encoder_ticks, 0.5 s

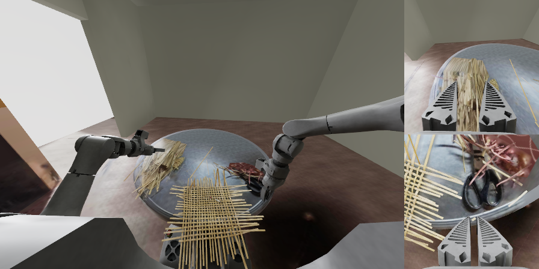R joints 29 -60 -140 -105 118 -56 -20, 154 -312 15, 0 0 -100, 45 -89 0, 19. L joints 77 29 -12 -119 -24 74 -15, 394 325 150, 79 -17 -59, -20 -98 0, 80. Base. Camera -243 25 592, 89 1 -46, 1 -100 1
2375,1368,454,848,3385,1410,1822,19,2924,2382,1913,688,1779,2888,1872,80,0,0,2048

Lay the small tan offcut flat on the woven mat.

2375,1368,454,849,3383,1410,1825,8,2924,2382,1913,688,1779,2888,1872,80,0,0,2048
